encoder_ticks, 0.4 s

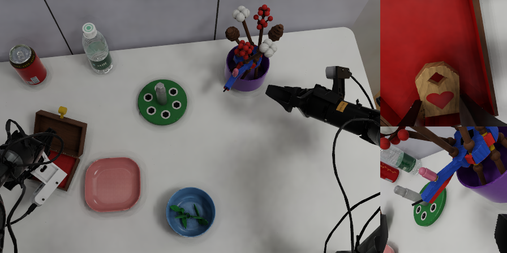R joints -21 106 -47 -85 -62 90, 400 -249 158, 61 70 -36, 25 -61 -76, 85. L joints -3 110 -52 34 29 98, 344 345 20, 19 25 -95, -78 63 1, 29. Camera 17 -1 1018, 35 -4 -94, -12 -99 0
1814,3259,1513,1084,1346,3069,85,2018,3298,1459,2433,2379,3158,29

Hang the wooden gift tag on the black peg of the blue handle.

1814,3259,1513,1084,1346,3069,85,2017,3245,1434,2358,2443,3245,24
